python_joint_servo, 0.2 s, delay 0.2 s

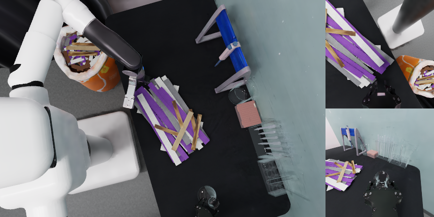R joints -6 56 -6 -84 47 -5 34, 488 -333 139, 78 57 -26, 59 -81 0, 39. L joints -73 66 94 -115 11 26 -70, 328 253 80, 5 -1 -100, -90 44 -5, 25. Camera 347 -67 1154, 4 16 -99, 97 -24 0
right.servo_j([-0.111, 0.975, -0.103, -1.469, 0.825, -0.079, 0.602])
right.gripper.move(0.039)
left.servo_j([-1.272, 1.145, 1.632, -2.006, 0.188, 0.453, -1.229])
left.gripper.move(0.025)

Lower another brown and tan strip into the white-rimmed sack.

right.gripper.move(0.000)
left.servo_j([-1.279, 0.909, 1.586, -1.886, 0.133, 0.735, -1.262])
